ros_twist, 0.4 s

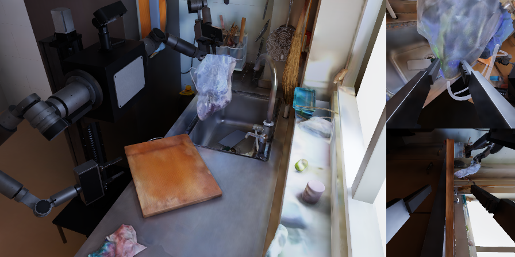R 112 -189 13, 44 90 -1, 1 1 100, 70. L 303 423 259, 35 -60 -72, -51 -76 39, 30. Camera 701 -946 822, -28 78 -56, 94 34 0

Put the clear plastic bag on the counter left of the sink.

right_twist: {linear: {x: 0.000, y: 0.000, z: 0.000}, angular: {x: 0.00, y: 0.00, z: 0.00}}
right_gripper: {position: 0.070}
left_twist: {linear: {x: -0.073, y: 0.054, z: 0.012}, angular: {x: 0.10, y: -0.04, z: 0.05}}
left_gripper: {position: 0.020}
